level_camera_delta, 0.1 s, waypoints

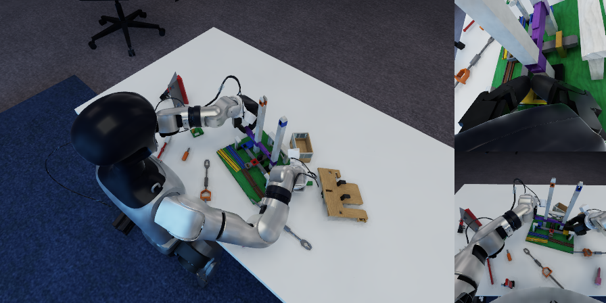R 141 755 466, -72 54 44, 69 48 55, 0, tips -11 82 124, -10 90 123, -49 43 59. L 64 730 621, 2 98 -19, 85 9 52, 15, tips 6 71 125, 7 92 131, 46 40 57. Camera 794, 0 81 58, 100 0 0

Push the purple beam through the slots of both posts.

R501500501500500499500 L506500490501500502485t500500500i500501500
